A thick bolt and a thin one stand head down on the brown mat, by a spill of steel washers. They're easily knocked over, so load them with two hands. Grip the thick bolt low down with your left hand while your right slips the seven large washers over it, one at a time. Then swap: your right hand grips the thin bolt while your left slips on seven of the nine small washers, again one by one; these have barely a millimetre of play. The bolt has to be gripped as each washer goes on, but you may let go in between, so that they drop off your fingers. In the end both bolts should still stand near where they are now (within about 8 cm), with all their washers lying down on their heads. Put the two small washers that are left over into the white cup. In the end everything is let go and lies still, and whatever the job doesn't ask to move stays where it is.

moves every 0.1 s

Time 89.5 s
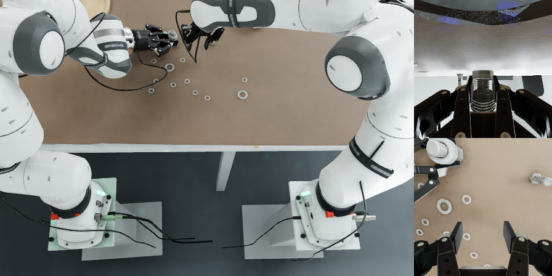C568 R498729420480598493595521525058e583622340 L476743443583541538458499591031e409624347

R541504465501507494500 L500507498
R541504466502507494500 L500507498
R541504466502507494500 L500507498
R540504468502507494500 L500507498
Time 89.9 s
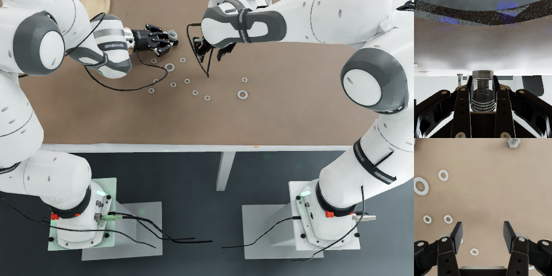C568 R508731410485599494597516520058e587616330 L476743443583541538458499591031e409624347

R541504468503507493500 L500507498
R541504468503507493500 L500507498
R540503469503507493500 L500507498
R541503469503507493500 L500507498
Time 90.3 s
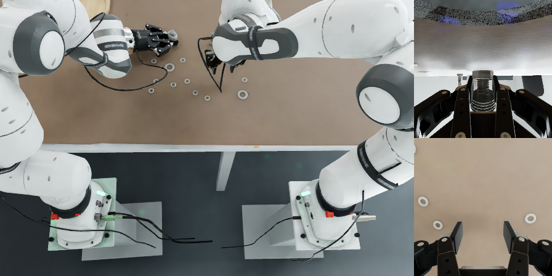C568 R519734400491600495598509516058e590612321 L476743443583541538458499591031e409624347

R541502469504507493500 L500507498
R537501473504506494500 L500507498
R534503475504506494500 L500507498
R532505477504506494500 L500507498
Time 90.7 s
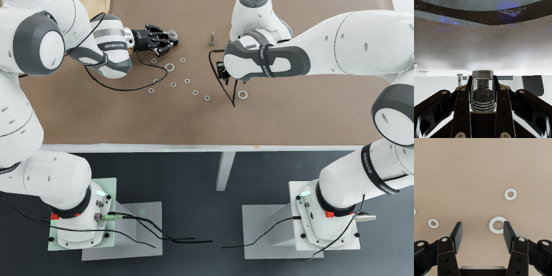C568 R530735391497600497599503511058e594610312 L476743443583541538458499591031e409624347

R525511483503505496500 L500507498
R518515487503503497500 L500507498
R510518493503502498500 L500507498
R505518498502502499500 L500507498
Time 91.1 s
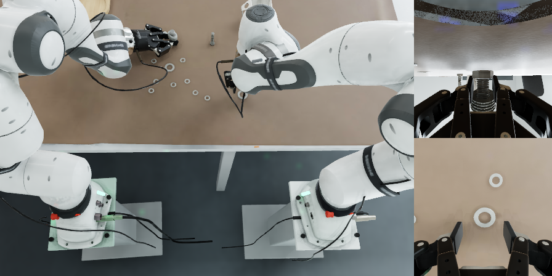C568 R536740387499600498600501510058e595610308 L476743443583541538458499591031e409624347

R501514500 L500507498
R499512502 L500507498
R497512503 L500507498
R496510504 L500507498
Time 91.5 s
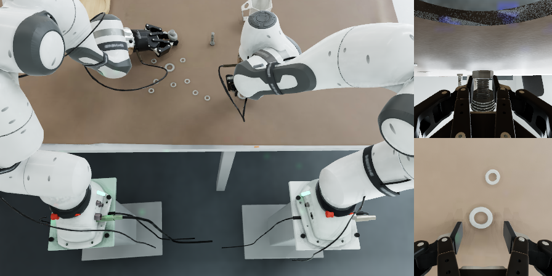C568 R537743386499600499600501509058e595610308 L476743443583541538458499591031e409624347

R496511504 L500507498
R495513504 L500507498
R495513505 L500507498
R495513504 L500507498
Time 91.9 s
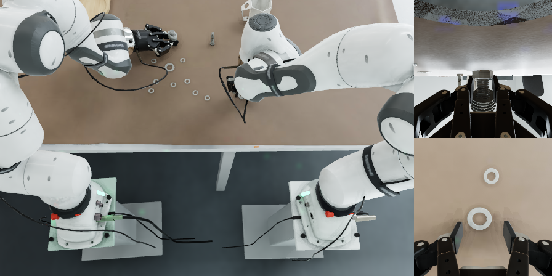C568 R537744385499600500600501509058e595610309 L476743443583541538458499591031e409624347

R495512504 L500507498
R495511504 L500507498
R495510505 L500507498
R495510505 L500507498
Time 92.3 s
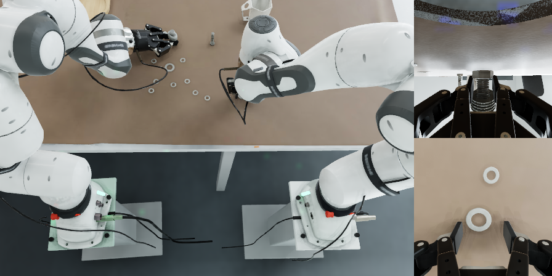C568 R537746385499600500600501509058e595610310 L476743443583541538458499591031e409624347

R494509505 L500507498
R494508505 L500507498
R494507505 L500507498
R494507505 L500507498
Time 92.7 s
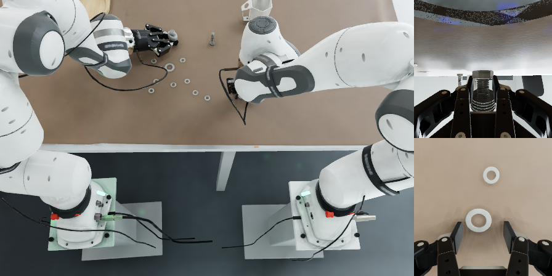C568 R537746385499600500600501509058e594610310 L476743443583541538458499591031e409624347

R494507505 L500507498
R495506505 L500507498
R496504505 L500507498
R496501505 L500507498
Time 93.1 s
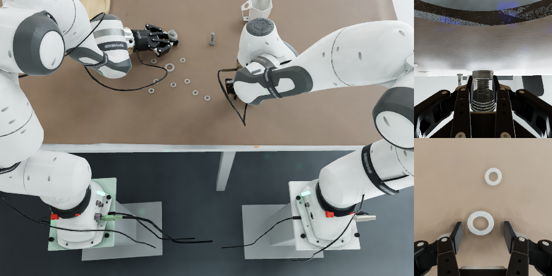C568 R537748386500600500600500508058e594610311 L476743443583541538458499591031e409624347

R497502504 L500507498
R498502502 L500507498
L500507498
L500507498
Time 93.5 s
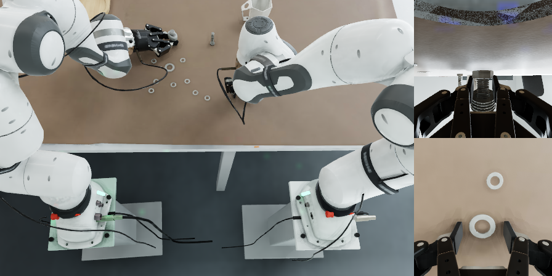C568 R536748387499600500600501508058e593610312 L476743443583541538458499591031e409624347

L500507498
L500507498
L500507498
L500507498
R500502499 L500507498
R500502499 L500507498
R500502499 L500507498
R500502499 L500507498
R500501499 L500507498
R500499499 L500507498
R500499499499500499460 L500507498
R500498498499500499460 L500507498
R501497498499500500460 L500507498
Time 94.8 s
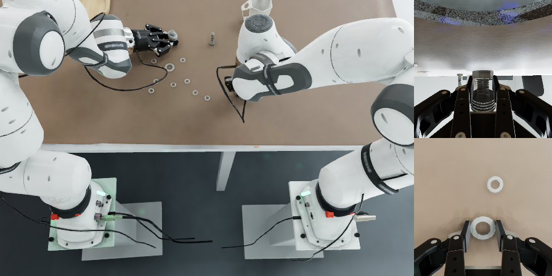C568 R536747388500600501600500508038e593610312 L476743443583541538458499591031e409624347

R500500500500500500462 L500507498
R500500500500500500465 L500507498
R500500500500500500465 L500507498
R500500500500500500465 L500507498
L500507498
L500507498
L500507498
L500507498
L500507498
L500507498
L500507498
L500507498
R500496500 L500507498
R500493500 L500507498
R497483503 L500507498
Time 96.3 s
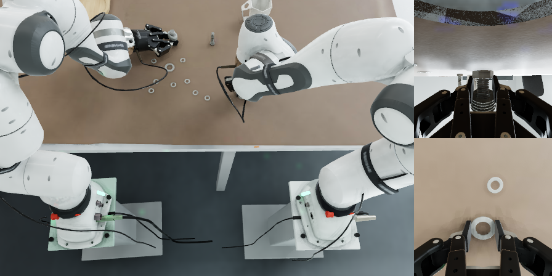C568 R536747388499600501600501508035e593610313 L476743443583541538458499591031e409624347

R495473506 L500507498
R485469515499498502490 L500507498
R477468523499497504490 L500507498
R478474521499496505490 L500507498
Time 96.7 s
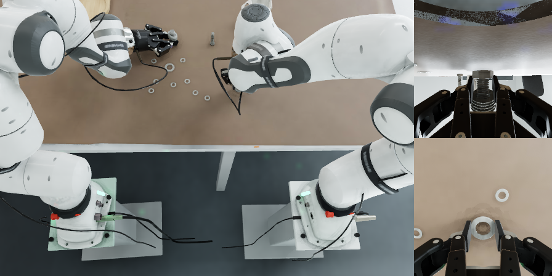C568 R531741393498600502600502508035e593611313 L476743443583541538458499591031e409624347

R475480524498495506490 L500507498
R472484526496494507490 L500507498
R470485527496494507490 L500507498
R466484530495494508490 L500507498
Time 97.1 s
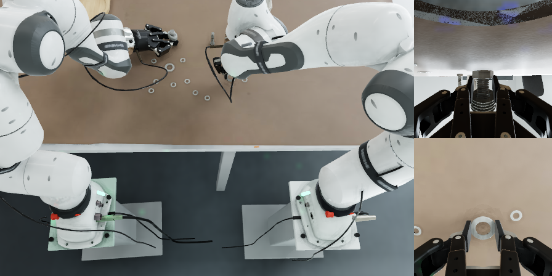C568 R524738401494600501599506512035e591612320 L476743443583541538458499591031e409624347

R464483531496494508490 L500507498
R465482530496493508490 L500507498
R464481530496493508490 L500507498
R463480530496493509490 L500507498
